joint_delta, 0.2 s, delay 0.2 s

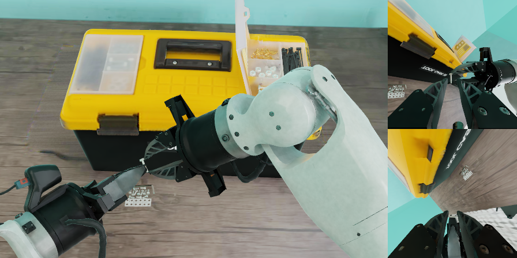R joints -39 -62 52 -84 168 10 -75, 504 5 201, 18 72 -67, -67 -42 -62, 21. L joints 88 -77 -83 -111 -67 43 -1, 487 27 197, 69 -71 -12, -40 -51 76, 20. Camera 89 -51 784, 64 -1 -77, -2 -100 0

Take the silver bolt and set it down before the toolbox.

R500500500500500500500489 L481506523519494483510501
